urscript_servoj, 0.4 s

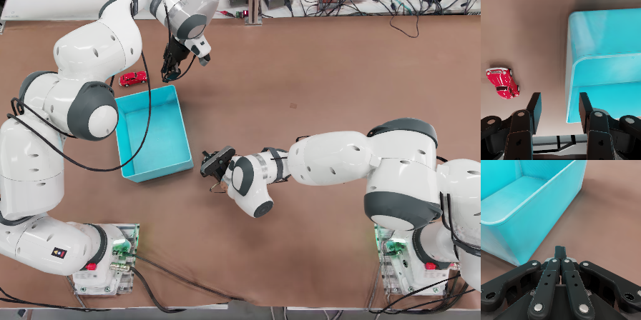R joints 67 47 3 -98 -128 144 148, 321 182 39, 67 56 -49, 64 -77 0, 1. L joints -19 48 -13 -69 31 85 41, 597 330 143, -23 56 -79, -96 -26 10, 40. Camera -49 35 1036, 33 2 -94, 0 -100 -2
servoj([1.1742, 0.8213, 0.0586, -1.7120, -2.2406, 2.5219, 2.5887]) # right
rq_move(253) # right
servoj([-0.3277, 0.8348, -0.2286, -1.2027, 0.5345, 1.4767, 0.7110]) # left
rq_move(138) # left

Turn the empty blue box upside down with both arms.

servoj([1.1437, 0.8607, 0.0969, -1.6757, -2.2802, 2.4900, 2.5884]) # right
rq_move(255) # right
servoj([-0.3767, 0.8731, -0.2201, -1.1226, 0.5456, 1.3869, 0.6978]) # left
rq_move(137) # left
